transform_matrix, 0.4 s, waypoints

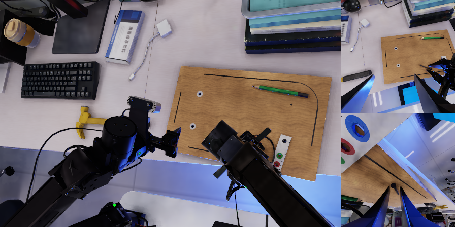R 242 11 35, 25 25 -94, -72 70 0, 22. L 262 173 173, 57 -13 -81, -22 -97 0, 88. Camera 156 -177 830, 18 44 -88, 14 -90 -42
right matrix: -0.651 -0.718 0.247 0.242 -0.673 0.696 0.249 0.011 -0.351 -0.004 -0.936 0.035; gripper: 0.022
left matrix: 0.790 -0.224 0.571 0.262 -0.180 -0.975 -0.133 0.173 0.586 0.003 -0.810 0.173; gripper: 0.088

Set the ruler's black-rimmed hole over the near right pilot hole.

right matrix: -0.660 -0.711 0.243 0.242 -0.667 0.703 0.246 0.011 -0.346 0.001 -0.938 0.035; gripper: 0.000
left matrix: 0.789 -0.227 0.571 0.262 -0.184 -0.974 -0.132 0.173 0.586 -0.001 -0.810 0.172; gripper: 0.046
